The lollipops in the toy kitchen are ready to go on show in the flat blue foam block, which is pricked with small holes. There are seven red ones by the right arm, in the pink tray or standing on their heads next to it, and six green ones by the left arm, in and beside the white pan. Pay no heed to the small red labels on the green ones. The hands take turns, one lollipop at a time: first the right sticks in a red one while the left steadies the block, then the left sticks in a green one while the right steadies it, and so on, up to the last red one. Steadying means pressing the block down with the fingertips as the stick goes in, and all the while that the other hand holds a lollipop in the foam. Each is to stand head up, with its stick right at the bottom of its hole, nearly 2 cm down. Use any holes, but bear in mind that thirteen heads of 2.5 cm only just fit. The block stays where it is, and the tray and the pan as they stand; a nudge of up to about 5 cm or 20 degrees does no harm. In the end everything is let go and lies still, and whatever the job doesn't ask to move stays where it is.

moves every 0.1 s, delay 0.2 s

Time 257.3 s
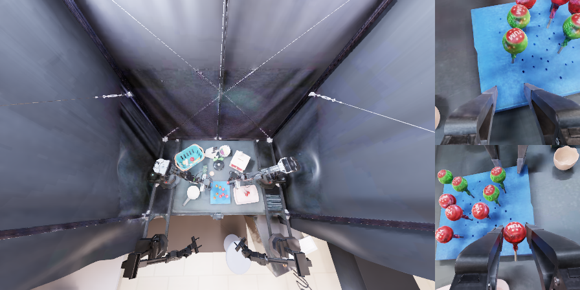C564 R527789296419558490502519598022 L497806294580558487483501401032

R483488490507497521490 L499503500
R486490491506497518490 L499503500
R489492491505498515490 L499503500
R492495492504499511490 L499503500
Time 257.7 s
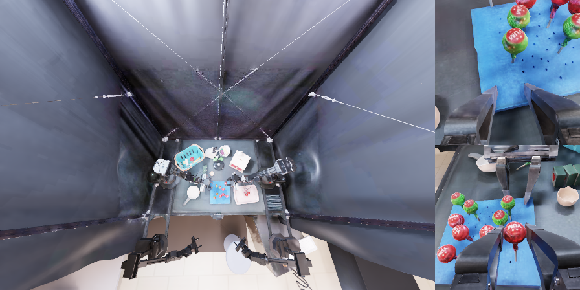C564 R521785294408537491495510599022 L497806294580558487483501401032

R493497493504499509490 L499503500
R494499493503499509490 L499503500
R496503494502499506490 L499503500
R498506494501499503490 L499503500
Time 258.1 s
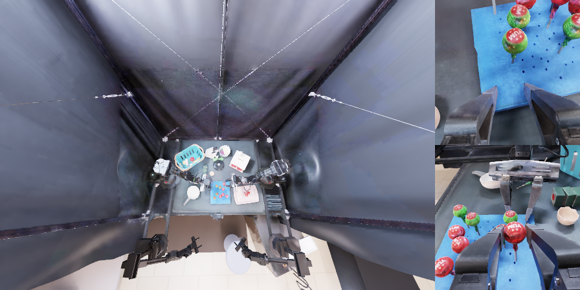C564 R518784293404526493494504600022 L497806294580558487483501401032

R500506495 L499503500
R501503495 L499503500
R501501495 L499503500
R501501495 L499503500
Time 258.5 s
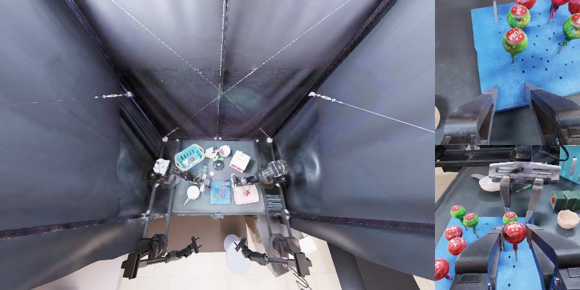C564 R518785293403524493494503600022 L497806294580558487483501401032

R501500496 L499503500
R501500496 L499503500
R501500496 L499503500
R501500496 L499503500
R501500496 L499503500
R501500496 L499503500
R501500497 L499503500
R501500497 L499503500
R500500497 L499503500
R500500497 L499503500
R500500498 L499503500
R500500498 L499503500
R500500498 L499503500
R500500498 L499503500
R500500498 L499503500
R500500498 L499503500
L499503500
L499503500
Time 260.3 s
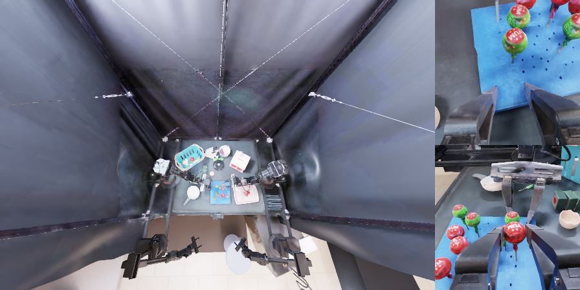C564 R518785292403524492493503600022 L497806294580558487483501401032

L499503500
L499502500
R500502500 L499503500
R501504500 L499503500
R501506501 L499503500
R502508501 L499503500
R502507501 L499503500
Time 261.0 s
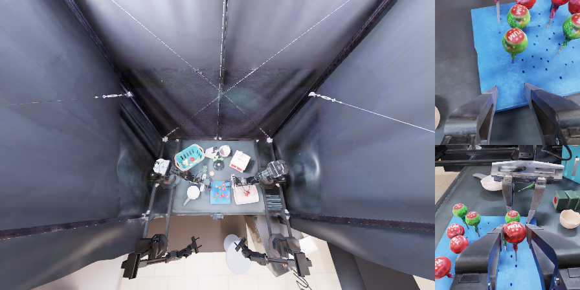C564 R518786292403523492493502600022 L497806294580558487483501401032

R502507502 L499503500
R502507501 L499503500
R502507502 L499503500
R502506501 L499503500
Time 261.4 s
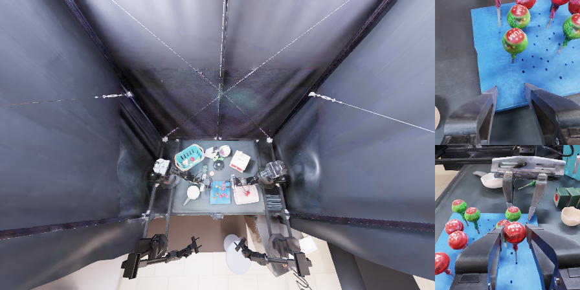C564 R518789292403523492492502600022 L497806294580558487483501401032

R501503501 L499502500
R501502501 L499503500
L499503500
L499503500
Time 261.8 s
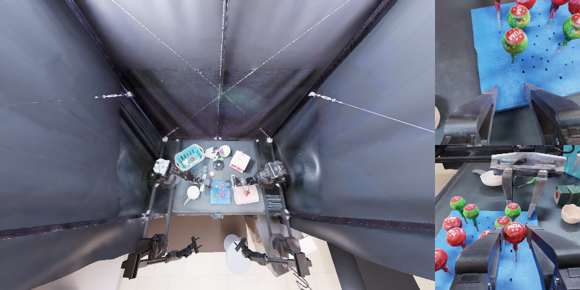C564 R519790292403523492492502600022 L497806294580558487483501401032

L499503500
L499502500
L499503500
L499503500
L499503500
L499503500
R500500502 L499503500
L499503500
R500502501 L499503500
R499504501 L499503500
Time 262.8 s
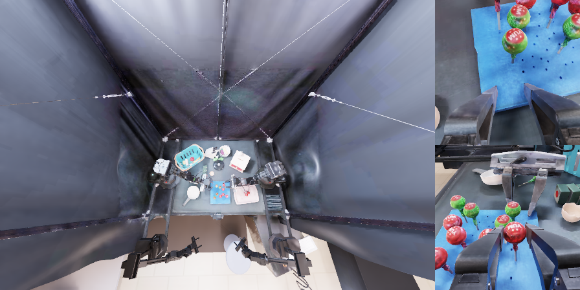C564 R519790292403524492492503600022 L497806294580558487483501401032

R499506501 L499503500
R499507502 L499503500
R500509502 L499502500
R500510502 L499502500
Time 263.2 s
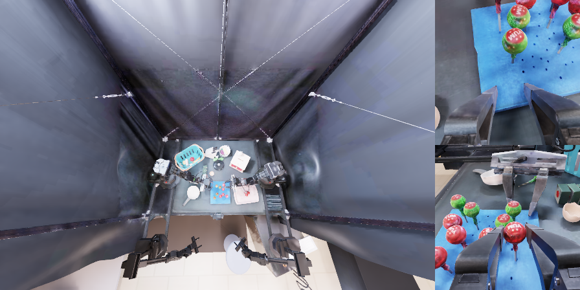C564 R519791292403522492492503600022 L497806294580558487483501401032

R501512501 L499502500
R500510500 L498503500
R500509501 L498503500
R500508501 L498503500
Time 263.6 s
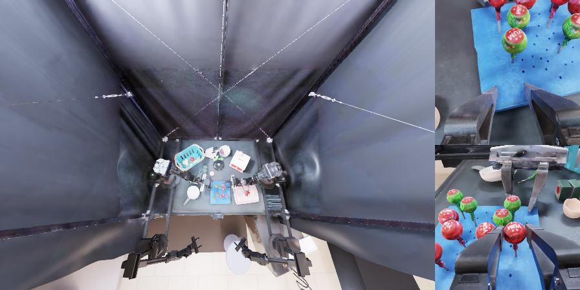C564 R519794292403523492493502600022 L497806294580558487483501401032

R500507500 L498503500
R500509500 L498503500
R500500500500500500490 L498503500
R500500500 L498503500
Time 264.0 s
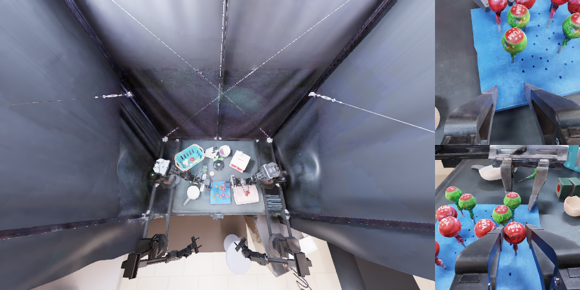C564 R519795292403521492492503600022 L497806294580558487483501401032

L498503500
L498503500
L498503500
R500500500500500500514 L498503500
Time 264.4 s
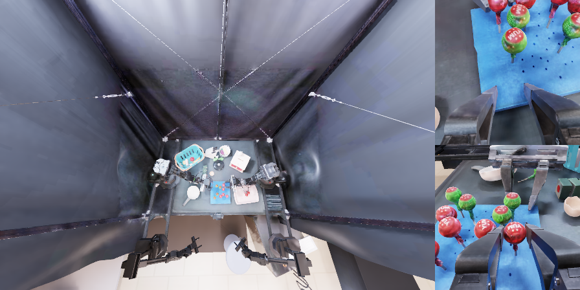C564 R519795292403522492493503600022 L497806294580558487483501401032

R500501500500500500509 L498503500
R500501500500500500506 L498503500
L498503500
L498503500
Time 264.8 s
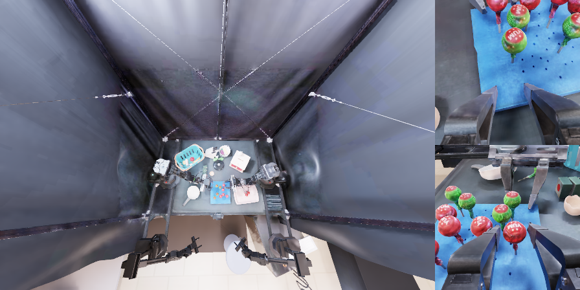C564 R519795292403522492493503600031 L497806294580558487483501401032

L498503500
R505498500 L498503500
R510497501 L498503500
R519496497501499499500 L497498500
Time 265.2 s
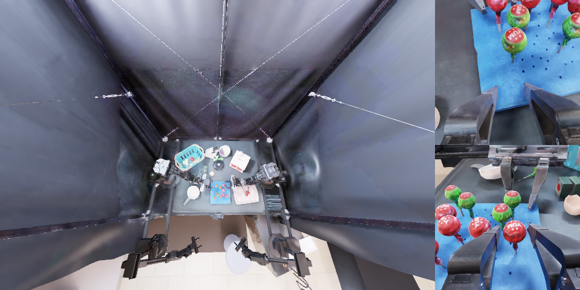C564 R519796292403522492493503600031 L497806294580558487483501401032

R526492493502499498500 L495492501
R525495480505497493500 L488484503502501503500
R522500470508496488500 L481476505503502504500
R515505464507495485500 L472476508506504508519
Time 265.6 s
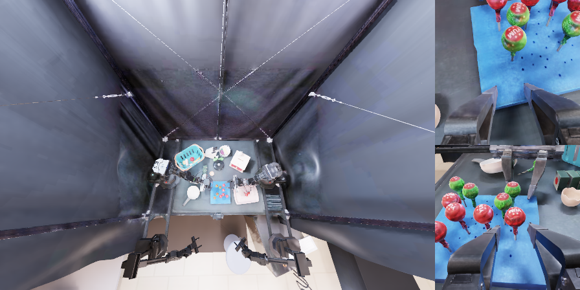C564 R527796291404527492492500600031 L495805294578561487483501402032

R509507464504495484500 L465480511508505511519
R502503474501497489500 L471488510507504510511
R498503472499497488500 L470491512507504511500
R496505469499496487500 L466492514508505513500
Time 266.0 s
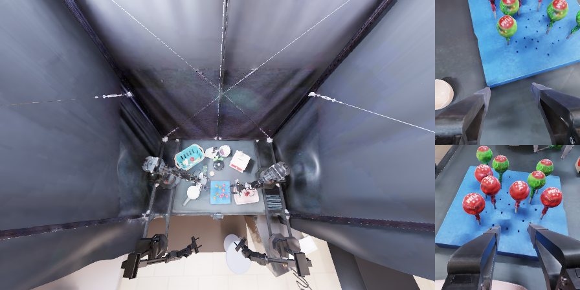C564 R532800279413548490485494599031 L484798296568572488476507403050

R497503474498496490500 L474493512506504510500
R497503478497497492500 L472494511506503511500
R496505481497497493500 L467494512507504514500
R497504485498497495500 L476494510505503510500
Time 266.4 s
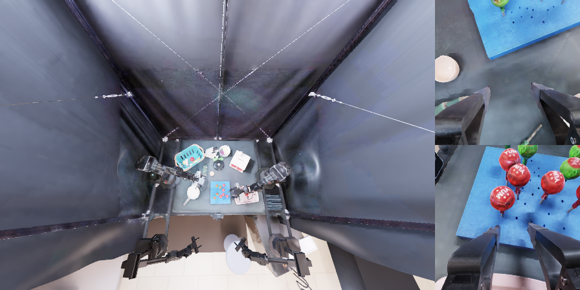C564 R532803272420558487482497598031 L475797299558581490469511406050

R497505490 L476493510505504511500
R497504494 L473491512506505513500
R496504495 L469489513506506516500
R496503496 L468490513506506517500
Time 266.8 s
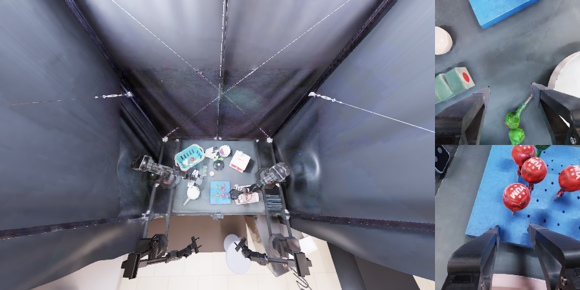C564 R532806270423562485480499598031 L463796302542590493460512409050

R497501496 L471491512505505518500
R498502497 L475492510504504517500
R498501497 L484493508503502512500
R499502497 L487495507503502510500
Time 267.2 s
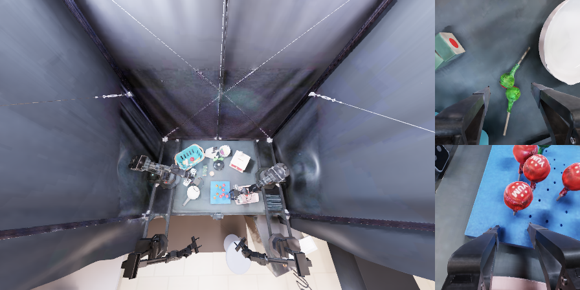C564 R532806269422561484479499598031 L451794306520598497451507413050

R499502497 L489496506502502509500
R499501497 L490496505502502508500
R499502497 L495497504501501506500
R499502497 L497499504501500505500
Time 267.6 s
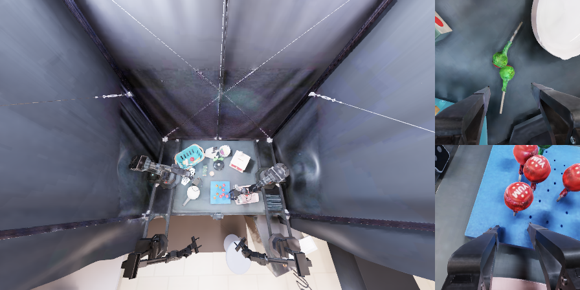C564 R531806269422561484479499598031 L446793307507600499447503415050

R499502497 L498501504501500504500
R499501497 L497501503501500504500
R499501497 L500503502
R499501497 L502505502
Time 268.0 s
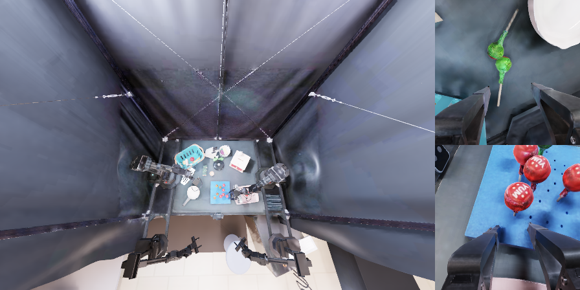C564 R531806269422561484479499598031 L443794308501600500446501416050

R499501497 L503504502
R499501497 L502503502
R499501497 L501502502
R499501497 L500502502
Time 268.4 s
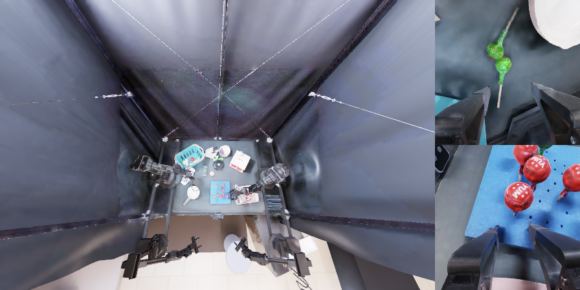C564 R531806269422561484479499598031 L444795308501600500446501416050

R499501497 L500501502
R499501497 L500501502
R499501497 L500501502
R499501497 L500501502
R499501497 L499501502
R499501497 L500501502
R499501497 L500501502
R499501497 L500501502
R499501497 L500501502
R499501497 L500501502
R499501497
R499501497
R499501497
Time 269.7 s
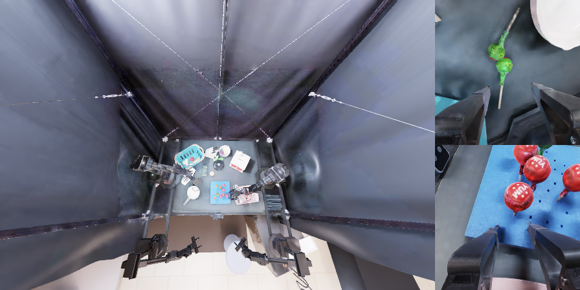C564 R531806269422561484479499598031 L444795308501600500446501416050

R499501497
R499501497
R499501497 L501500500501502501479
R499501497 L502501500501505502479
R499501497 L504503500503509504488
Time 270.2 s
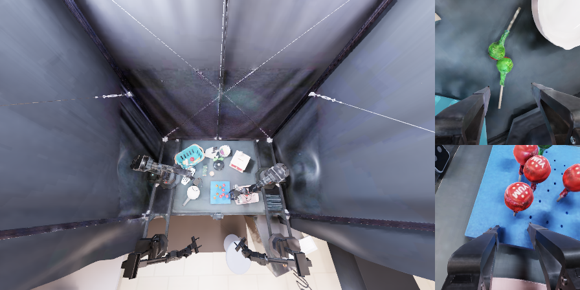C564 R531806269422561484479499598031 L444795309500600501446501416041

R499501497 L507503499504512505500
R499501497 L509511498505514505500
R499501497 L509518498505514505500
R499501497 L508515498504511503500
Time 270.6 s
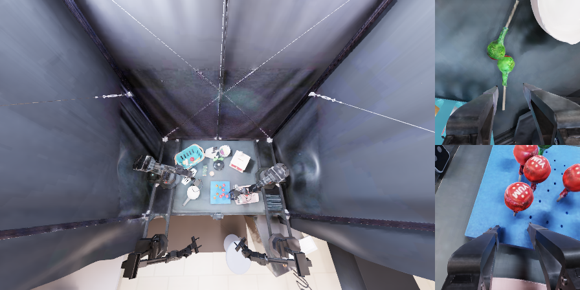C564 R531806269422561484479499598031 L444799309493600506436500423030

R499501497 L506512499502507501500
R499501497 L505511499500503499500
R499501497 L504512499
R499501497 L501511500500502500500
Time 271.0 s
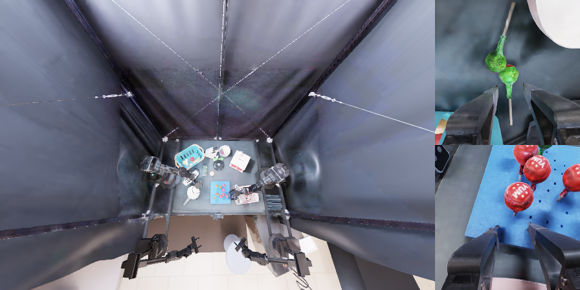C564 R531806269422561484479499598031 L446804309490599509429500429030

R499501497 L499510501
R499501497 L499506500
R499501497 L499505500
R499501497 L499506501
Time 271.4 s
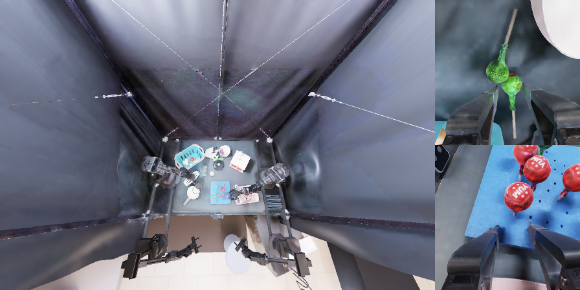C564 R531806269422561484479499598031 L446808309490599510428500430030

R499501497 L498506501
R499501497 L498505501
R499501497 L499504501
R499501497 L499503500
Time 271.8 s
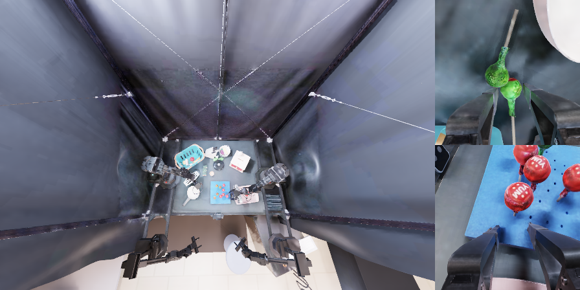C564 R531806269422561484479499598031 L446810310491599510428500430030

R499501497
R499501497
R500501498
R500501498
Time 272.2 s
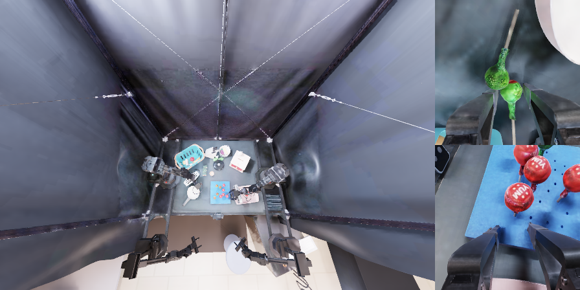C564 R531806269422561484479499598031 L446811310490599510428500430030

R500501498
R500501498
R500501498
R500501498 L500499500500500500480
R500501498 L500499500500500500480
R500501498 L500500500500500499483
R500501498 L500500500500500499483
R500501498 L500499500500500499483
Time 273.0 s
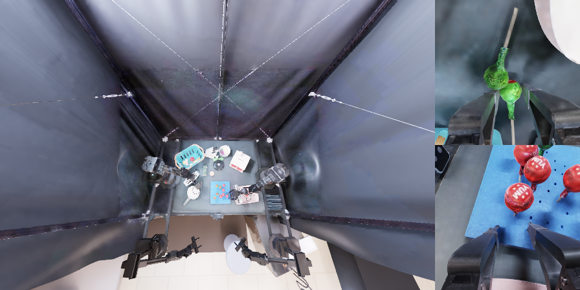C564 R531806269422561484479499598031 L445811310490599510428500430027

R500501498 L501498500
R500501498 L501496500
R500501498 L501489499
R500501498 L501481499
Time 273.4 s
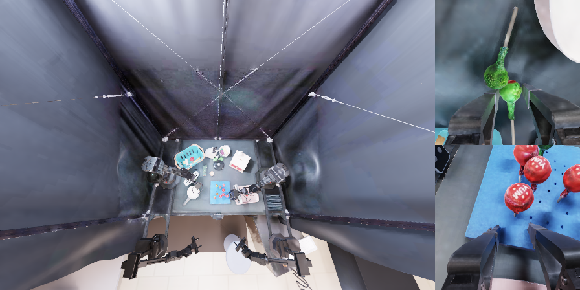C564 R531806269422561484479499598031 L445810310490599510428500431027

R500501498 L512477496496498495490
R500501498 L524476492491496491490
R500501498 L536483489487493487490
R500501498 L541489489486492485490
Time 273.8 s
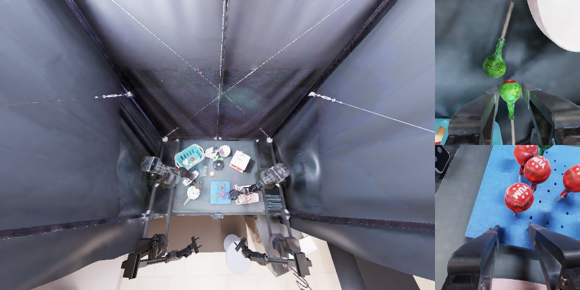C564 R531806269422561484479499598031 L447805309493600506429499429027

R500501498 L544498488487493484490
R500501498 L541504488489494485490
R500501498 L536506490491495488490
R500501498 L525503493494497492490
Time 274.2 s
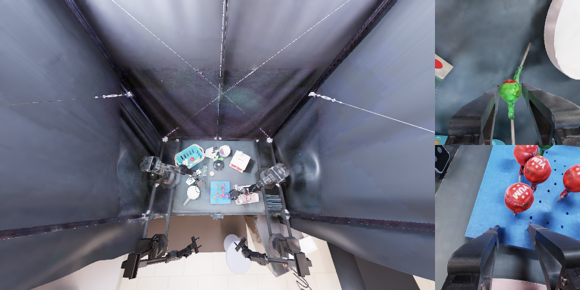C564 R531806269422561484479499598031 L460805305511599490435499424027

R500501498 L522503495496497493490
R500501498 L521504496497498493490
R500501498 L520504496497498493490
R500501498 L518502497497498494490
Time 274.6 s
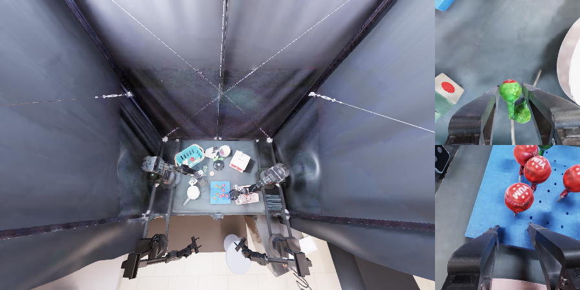C564 R531806269422561484479499598031 L465807303517598486437500422027

R500501498 L516501498498498495490
R500501498 L514502499498498496490
R500501498 L512500499499499496490
R500501498 L510501500499499497490
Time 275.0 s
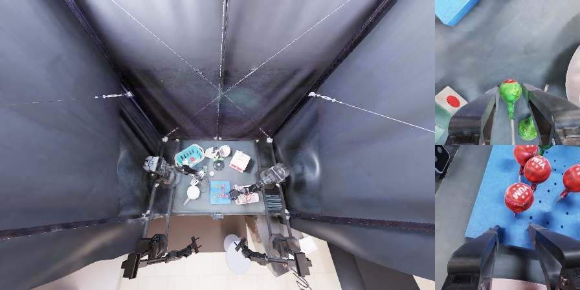C564 R531806269422561484479499598031 L468809302521596484438501421027

R500501498 L508502500
R500501498 L507502500
R500501498 L506501500
R500501498 L505499500
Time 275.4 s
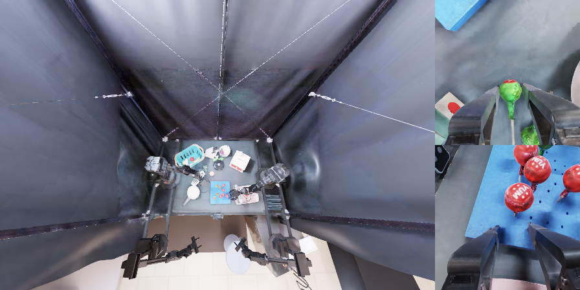C564 R531806269422561484479499598031 L470811302523596483438501421027

R500501498 L504499500
R500501498 L504499500
R500501498 L504499501
R500501498 L504499501
R500501498 L504499501
R500501498 L504499501
R500501498 L504499501
R500501498 L504499501
R500501498 L504499501500500499514
R500501498 L504499501500500499511
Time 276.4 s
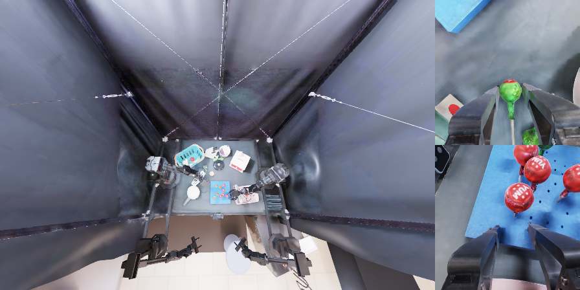C564 R531806269422561484479499598031 L470811302523596483439501421027

R500501498 L503498500500500499508
R500501498 L504497500
R500501498 L504497500
R500501498 L504497500
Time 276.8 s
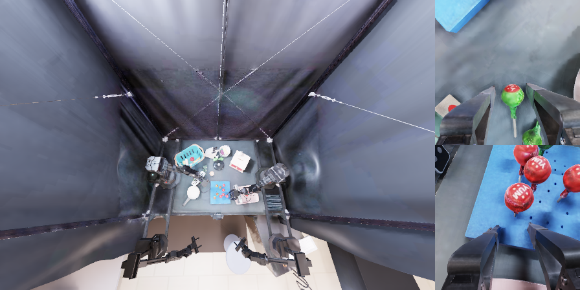C564 R531806269422561484479499598031 L470811302523596483438501421037

R500501498 L504493500
R500501498 L504488500
R500501498 L504477500501500502500
R500501498 L505467499502501505500
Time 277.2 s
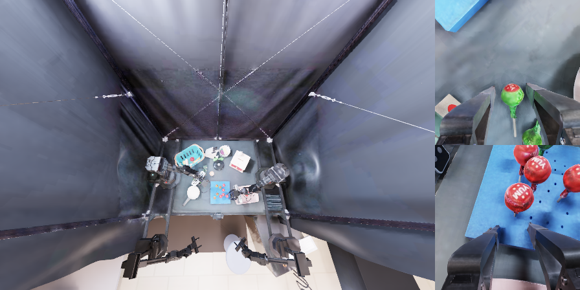C564 R531806269422561484479499598031 L469811302522596483438501422037

R500501498 L505463499506502508513
R500501498 L505462499509503510513
R500501498 L504470497510504510508
R500501498 L504476498510504509500
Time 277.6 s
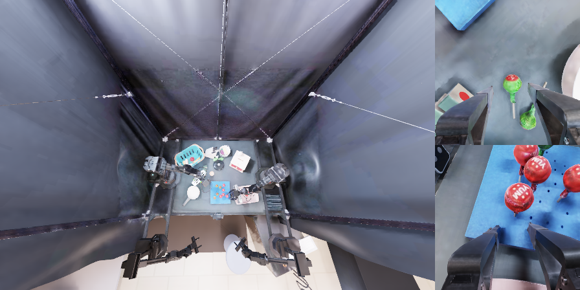C564 R531806269422561484479499598031 L470801303511599489438498422048

R500501498 L504486498508503507500
R500501498 L504491498507502505500
R500501498 L504498499504501502500
R500501498 L504501498
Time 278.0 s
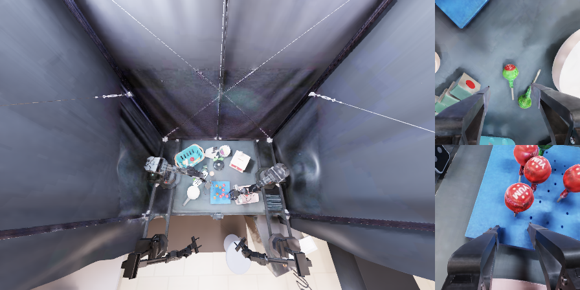C564 R531806269422561484479499598031 L470795302501600499436499423049

R500501498 L503501498
R500501498 L503499498
R500501498 L503498498
R500501498 L502498498
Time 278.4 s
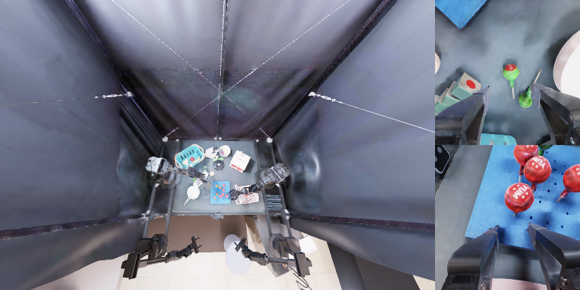C564 R531806269422561484479499598031 L471796302500600500435500424049

R500501498 L502498498
R500501498 L502498498
R500501498 L502498498
R500501498 L502498498
R500501498 L502498498
R500501498 L502498498
R500501498 L502498498
R500501498 L502498498
R500501498 L502498498
R500501498 L502498499
R500501498 L502498499
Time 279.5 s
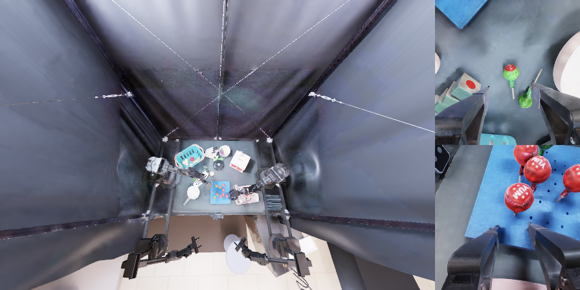C564 R531806269422561484479499598031 L471796302500600500435500424049

R500501498 L502498499
R500501498 L502498499
R500501498 L502498499
R500501498 L502498499
R500501498 L502498500
R500501498
R500501498
R500501498
R500501498
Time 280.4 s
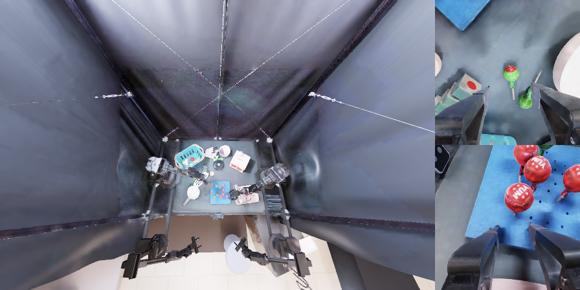C564 R531806269422561484479499598031 L471796302500600500435500424049

R500501498 L499504500501499501484
R500501498 L497509501501499502484
R500501498 L495518502502499503490
R500501498 L493524502502498503500
R500501498 L492521502502499503500
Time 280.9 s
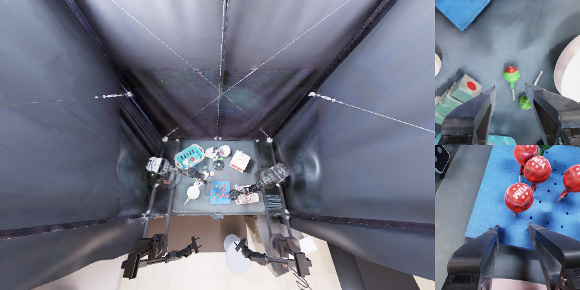C564 R531806269422561484479499598031 L472798302500600501436501423034

R500501498 L492519502501499503500
R500501498 L492518502501500503500
R500501498 L492517502
R500501498 L493515502
